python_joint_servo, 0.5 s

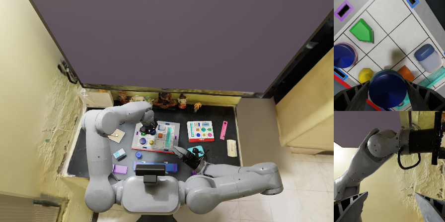R joints 42 -15 -110 -132 138 -8 69, 239 -103 259, 49 83 26, 13 23 -97, 56. L joints -35 -85 62 -92 126 9 41, 397 25 102, -6 -13 -99, 67 -74 6, 42. Camera -88 -43 1285, 48 -2 -88, 1 -100 2
right.servo_j([0.736, -0.254, -1.922, -2.299, 2.412, -0.136, 1.209])
right.gripper.move(0.056)
left.servo_j([-0.604, -1.492, 1.075, -1.607, 2.205, 0.154, 0.713])
left.gripper.move(0.042)

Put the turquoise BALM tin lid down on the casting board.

right.servo_j([0.765, -0.236, -1.944, -2.299, 2.401, -0.125, 1.197])
right.gripper.move(0.057)
left.servo_j([-0.432, -1.638, 1.136, -1.491, 2.284, 0.072, 0.642])
left.gripper.move(0.032)
